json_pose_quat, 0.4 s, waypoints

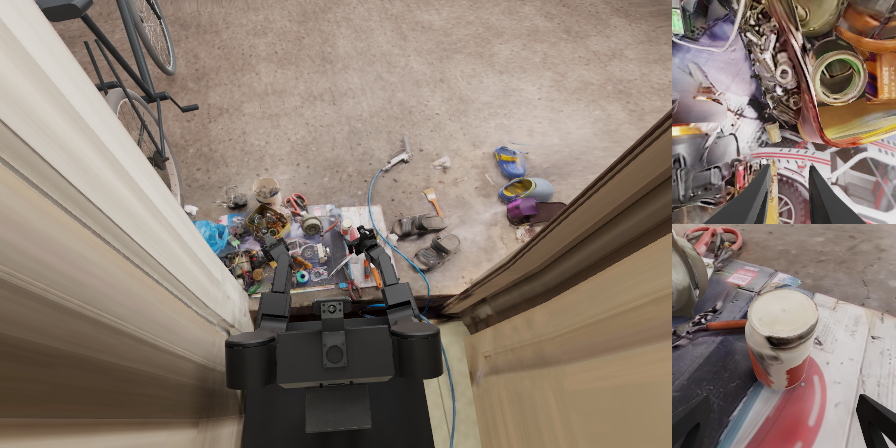R 580 -117 52, 78 44 -44, 49 -87 0, 89. L 531 241 62, 51 26 -82, 51 -86 5, 25. Camera -134 7 1438, 49 -3 -87, -5 -100 0
{"right": {"position": [0.580, -0.117, 0.052], "rotation": [0.133, -0.822, -0.217, -0.510], "gripper": 0.089}, "left": {"position": [0.531, 0.241, 0.062], "rotation": [0.060, -0.917, -0.262, -0.295], "gripper": 0.025}}

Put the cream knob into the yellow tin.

{"right": {"gripper": 0.090}, "left": {"position": [0.527, 0.256, 0.055], "rotation": [0.068, -0.918, -0.265, -0.289], "gripper": 0.026}}
